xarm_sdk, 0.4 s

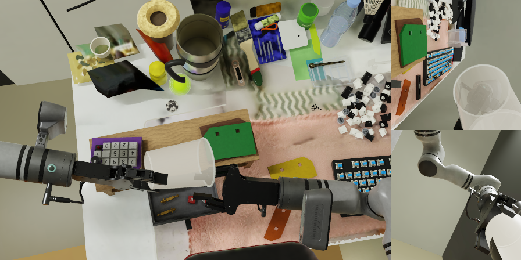R 234 8 218, 22 98 -4, 88 -18 45, 31. L 246 89 261, -24 -94 -24, 2 -26 97, 61. Camera 126 36 989, 27 -4 -96, -14 -99 0
right.set_servo_cartesian([233.7, 8.4, 218.1, 94.7, -63.2, 163.4])
right.set_gripper_position(413)
left.set_servo_cartesian([245.9, 89.3, 261.4, 104.2, 4.4, -13.2])
left.set_gripper_position(811)

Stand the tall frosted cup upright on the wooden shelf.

right.set_servo_cartesian([233.9, 9.2, 218.3, 94.7, -63.1, 163.0])
right.set_gripper_position(0)
left.set_servo_cartesian([245.9, 89.3, 261.3, 104.2, 4.4, -13.3])
left.set_gripper_position(674)
